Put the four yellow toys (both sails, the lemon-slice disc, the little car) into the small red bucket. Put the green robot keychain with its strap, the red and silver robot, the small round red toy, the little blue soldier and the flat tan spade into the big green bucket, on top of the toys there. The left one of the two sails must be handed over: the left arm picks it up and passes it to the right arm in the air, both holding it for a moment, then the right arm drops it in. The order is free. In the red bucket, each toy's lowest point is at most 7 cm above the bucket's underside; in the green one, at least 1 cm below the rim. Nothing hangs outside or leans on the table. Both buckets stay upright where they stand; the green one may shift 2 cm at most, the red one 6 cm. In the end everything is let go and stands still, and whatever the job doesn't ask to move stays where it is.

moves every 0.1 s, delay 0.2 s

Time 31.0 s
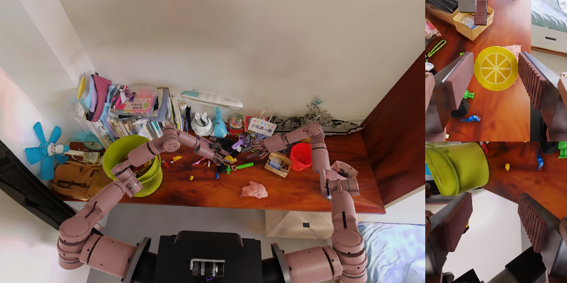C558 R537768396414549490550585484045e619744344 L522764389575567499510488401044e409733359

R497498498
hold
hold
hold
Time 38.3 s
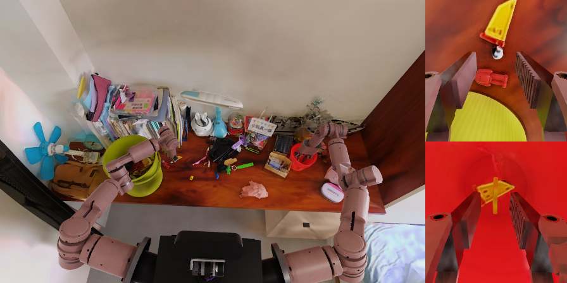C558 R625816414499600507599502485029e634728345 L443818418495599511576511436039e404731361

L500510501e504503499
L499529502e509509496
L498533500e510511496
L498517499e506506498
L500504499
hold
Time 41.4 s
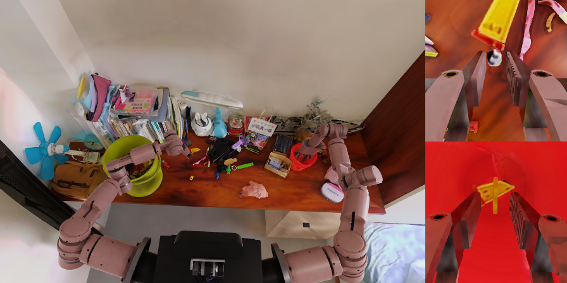C558 R625816414499600507599502485029e634728345 L468810421516596525566509425020e404730361

L547454471507513490500e493491503
L536462471505511491500e493493502
L525472475504509494500e494495501
L514483484502505497500e497496501
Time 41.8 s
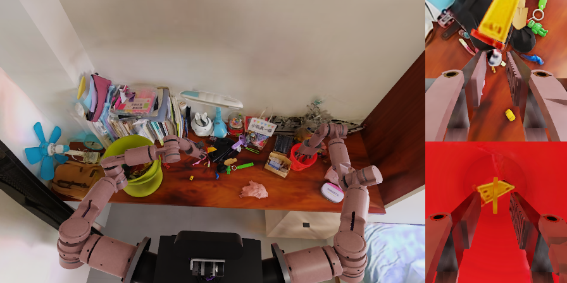C558 R625816414499600507599502485029e634728345 L491788410538587530551508414020e400727362

L506494494e499498500
hold
hold
hold
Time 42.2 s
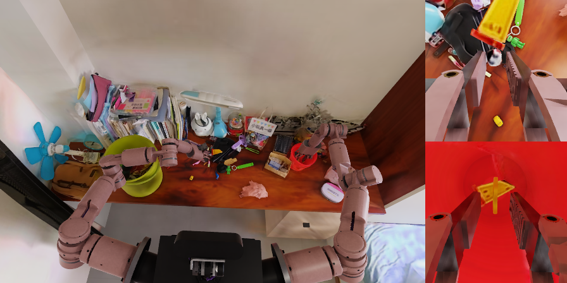C558 R625816414499600507599502485029e635727344 L498780403546584530544508410020e399725363

hold
R497491499500501504500e506498499
R491465499501504513500e520494494
R490434498503505520500e534490488
R494414495506503522500e540486484
R501416491507500518500e537485483
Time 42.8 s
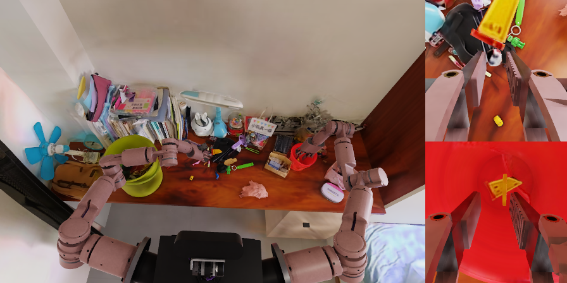C558 R622805414487599509597515482029e639726343 L498780403546584530544508410020e399725363

R505442491505499510500e524487488
R504477496502500503500e509494496
R502496499
hold
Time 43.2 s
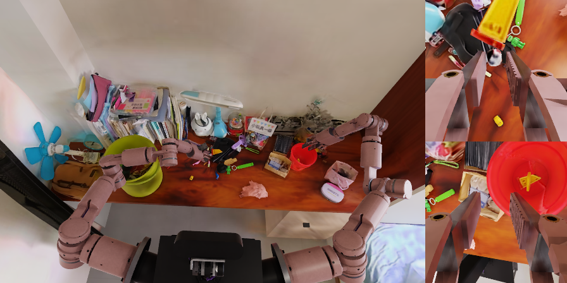C558 R621777411466592517592537484029e652721337 L498780403546584530544508410020e399725363

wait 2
R488502502501498502500e495503503
R455508507502493506500e484514508
R413514509504488512500e469526513
R378513504506485518500e458537513
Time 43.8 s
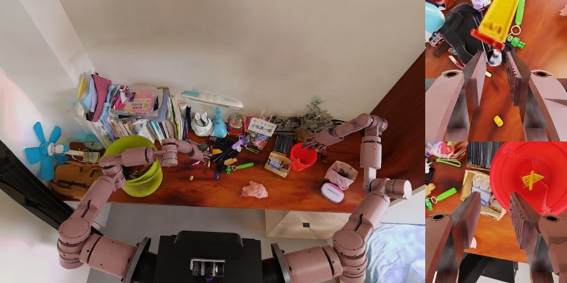C558 R617777412464592517591539486029e649723337 L498780403546584530544508410020e399725363

R358507494506484523500e449543509
R352496483505485526500e442543505
R359484473504488526500e441540499
R380476469502491525500e447533494
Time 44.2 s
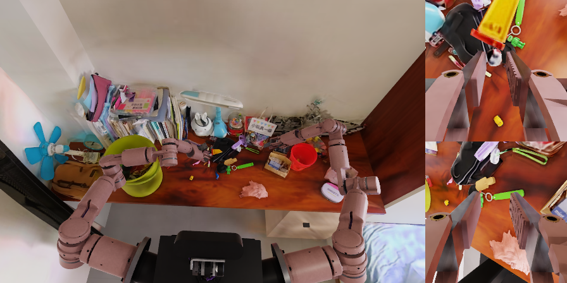C558 R565781415437576515577563509029e632737342 L498780403546584530544508410020e399725363

R410475473500493520500e457523492
R447482482500496512500e473513495
R480492492500499505500e490506497
R497499498
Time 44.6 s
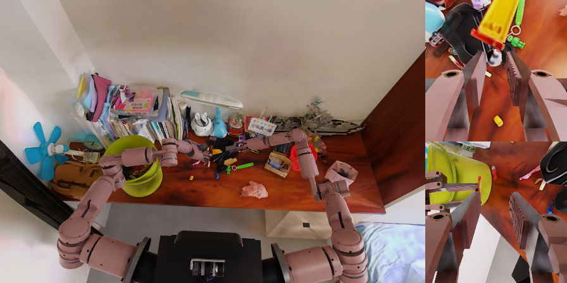C558 R519772406415552509552583521029e613749342 L498780403546584530544508410020e399725363

hold
hold
hold
R492504501e494500500
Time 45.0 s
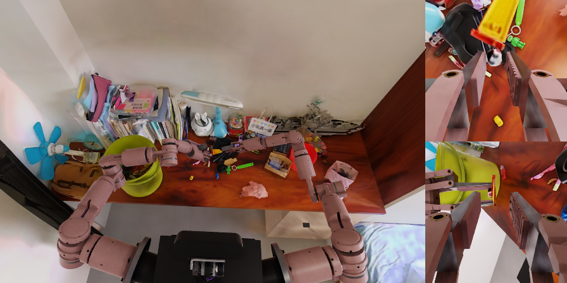C558 R516771405413549509550584521029e610751341 L498780403546584530544508410020e399725363

R478511500e484501499
R474512498e482501499
R486506498e490500500
R497501499
hold
